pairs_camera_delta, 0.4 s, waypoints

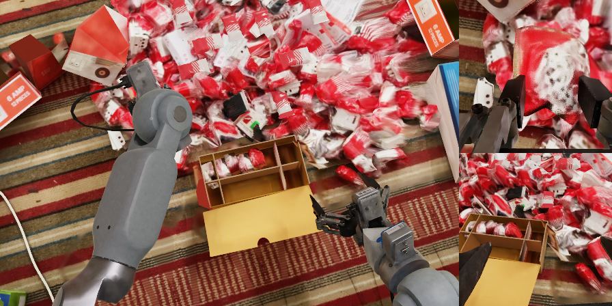R 196 58 1123, -35 -56 75, 91 -40 12, 101. L -174 -121 1264, -22 -21 95, 89 -44 11, 41. Camera 1328, 0 -26 -97

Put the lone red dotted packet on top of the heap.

L: position x=-3 y=-37 z=+38 rotation rx=-0.1 ry=-0.8 rz=-0.2 grip=-41
